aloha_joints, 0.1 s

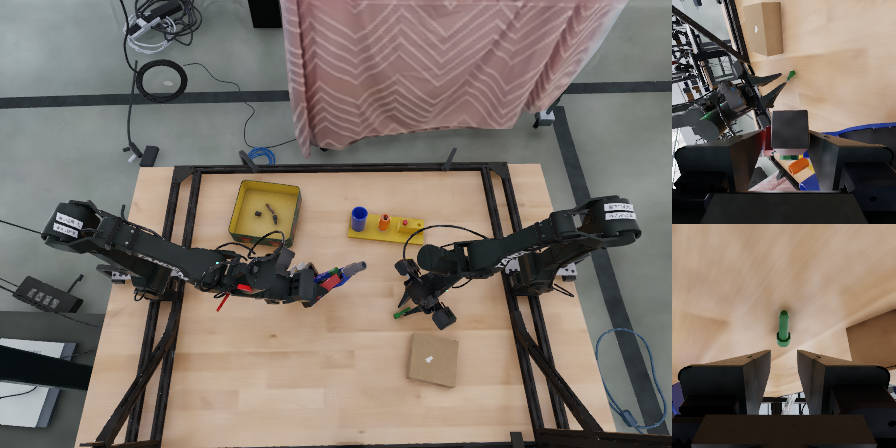R joints 0 84 24 10 -22 -21, -62 -148 34, -38 60 -71, -87 -50 4, 21. L joints -12 79 40 6 -12 -87, -52 64 157, 3 -85 -53, 18 52 -83, 40. Camera -299 27 1019, 43 -1 -90, -2 -100 0
[-0.213, 1.370, 0.701, 0.105, -0.218, -1.510, 0.51, 0.004, 1.465, 0.415, 0.177, -0.390, -0.372, 0.26]

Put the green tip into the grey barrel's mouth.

[-0.213, 1.370, 0.701, 0.106, -0.218, -1.510, 0.00, 0.016, 1.468, 0.396, 0.210, -0.368, -0.389, 0.27]
